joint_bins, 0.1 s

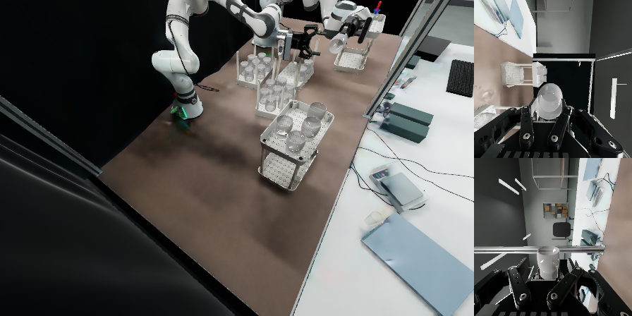R joints -70 -46 96 -113 -130 160 -91, 632 -129 399, 99 13 -1, -1 0 -100, 88. L joints 6 75 -75 -65 -28 145 10, 690 -57 401, 1 -100 0, 0 0 100, 60. Camera 854 -1148 861, -37 44 -82, 83 56 -7

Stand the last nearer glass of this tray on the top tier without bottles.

120 128 133 135 127 129 128 254 128 128 128 128 128 128 128 57
